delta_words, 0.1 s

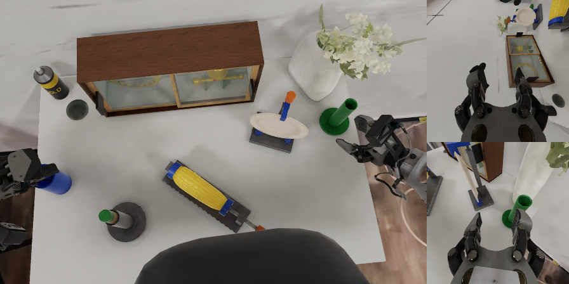R 337 844 279, -67 39 63, 67 -2 74, 69. L -328 675 152, 91 0 42, 0 100 0, 60. Camera 975, 0 96 28, 100 0 0

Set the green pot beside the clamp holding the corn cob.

R right 17 down 11 away 11 cw 5 tipleft 1 open 1 L right 0 open 1
